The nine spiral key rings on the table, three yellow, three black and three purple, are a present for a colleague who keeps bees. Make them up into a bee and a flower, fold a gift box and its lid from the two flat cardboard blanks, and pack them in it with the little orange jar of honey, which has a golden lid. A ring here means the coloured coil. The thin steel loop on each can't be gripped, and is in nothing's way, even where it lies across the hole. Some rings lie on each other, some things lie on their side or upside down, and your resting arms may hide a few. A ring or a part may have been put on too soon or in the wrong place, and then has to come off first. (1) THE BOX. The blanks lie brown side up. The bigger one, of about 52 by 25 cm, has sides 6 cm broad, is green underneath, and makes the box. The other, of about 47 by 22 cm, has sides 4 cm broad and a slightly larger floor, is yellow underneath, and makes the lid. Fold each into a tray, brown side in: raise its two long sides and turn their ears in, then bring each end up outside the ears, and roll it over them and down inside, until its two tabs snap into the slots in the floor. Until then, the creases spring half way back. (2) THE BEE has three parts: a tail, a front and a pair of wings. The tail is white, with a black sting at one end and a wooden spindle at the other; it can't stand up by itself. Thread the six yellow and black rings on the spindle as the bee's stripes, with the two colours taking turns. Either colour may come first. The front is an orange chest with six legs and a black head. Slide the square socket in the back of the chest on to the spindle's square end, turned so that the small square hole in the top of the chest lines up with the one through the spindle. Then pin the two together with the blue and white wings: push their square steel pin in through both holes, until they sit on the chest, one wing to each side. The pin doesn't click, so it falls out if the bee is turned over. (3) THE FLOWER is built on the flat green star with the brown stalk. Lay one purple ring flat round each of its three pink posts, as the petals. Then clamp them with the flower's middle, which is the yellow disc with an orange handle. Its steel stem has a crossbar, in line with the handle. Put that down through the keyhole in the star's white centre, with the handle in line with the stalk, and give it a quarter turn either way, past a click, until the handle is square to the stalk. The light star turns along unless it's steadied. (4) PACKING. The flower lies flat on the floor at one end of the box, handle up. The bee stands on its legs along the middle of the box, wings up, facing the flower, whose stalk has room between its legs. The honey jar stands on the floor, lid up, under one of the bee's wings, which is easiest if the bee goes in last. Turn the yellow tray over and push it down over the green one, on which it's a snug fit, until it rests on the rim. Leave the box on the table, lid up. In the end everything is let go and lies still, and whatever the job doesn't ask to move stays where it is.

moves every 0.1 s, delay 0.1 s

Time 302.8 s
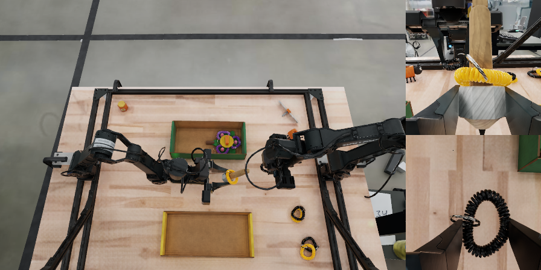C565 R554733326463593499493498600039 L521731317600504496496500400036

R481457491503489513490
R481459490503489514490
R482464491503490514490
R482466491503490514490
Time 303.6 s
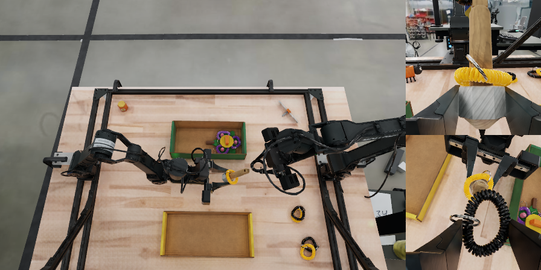C565 R539706318434574492469483594039 L521731317600504496496500400036

R492497496501498503490
R493498497501499502490
R495498497500498502490
R495497498
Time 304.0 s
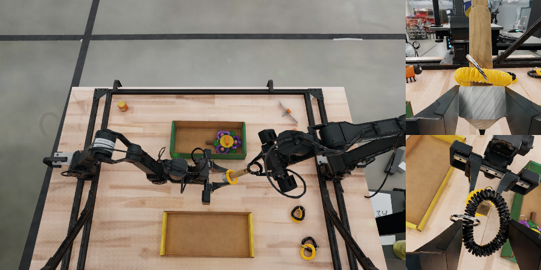C565 R537705317431572491468482593039 L521731317600504496496500400036

R495499499501499502490
R495498498
R496499498501499502490
R498499499
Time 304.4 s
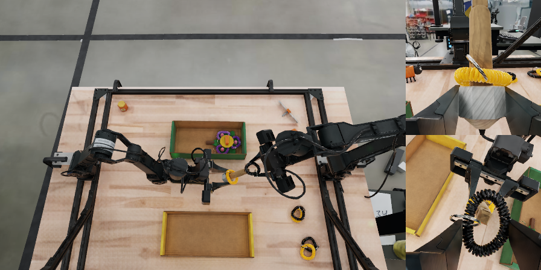C565 R535705316430571490467481593039 L521731317600504496496500400036

hold
hold
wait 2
R496507501499499501490
R493515501
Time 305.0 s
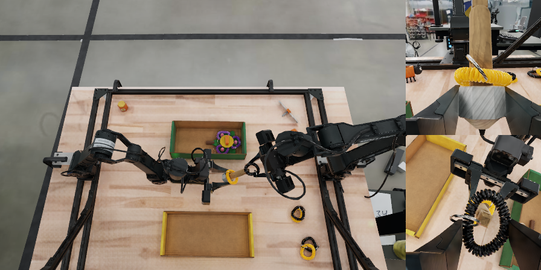C565 R535706316429570490467480592039 L521731317600504496496500400036

R486524501
R482529500
R486522500500500501490
R487519500
